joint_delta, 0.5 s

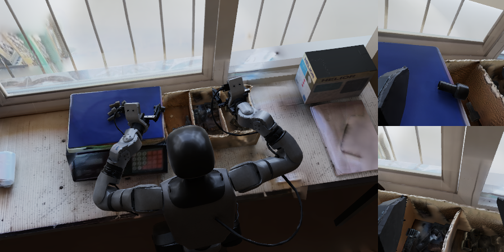R joints -29 -66 0 -27 92 39 -35, 368 -186 238, 94 15 -31, 15 -99 -2, 80. L joints -33 51 -14 -23 -81 30 24, 374 88 193, 87 -45 -19, -37 -87 34, 80. Camera -373 104 1319, 49 -11 -86, -21 -98 0

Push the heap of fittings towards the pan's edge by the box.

R500500500500500500500501 L535586576612487496345500
